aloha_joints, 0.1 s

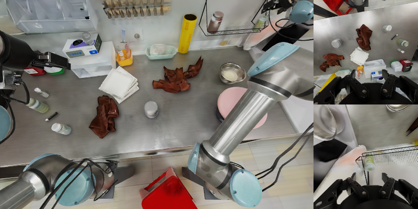R joints 56 -42 41 -123 -72 -25, 892 -654 309, 62 -5 -78, 6 100 -1, 88. L joints 72 -126 113 -104 -82 -15, 375 357 415, 47 -1 -88, 3 100 0, 88. Camera 77 10 746, 43 1 -90, 1 -100 0
[1.250, -2.204, 1.967, -1.809, -1.439, -0.253, 1.00, 0.974, -0.734, 0.710, -2.149, -1.256, -0.437, 1.00]

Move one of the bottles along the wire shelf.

[1.250, -2.204, 1.967, -1.809, -1.439, -0.253, 1.00, 0.982, -0.724, 0.707, -2.158, -1.260, -0.431, 0.55]
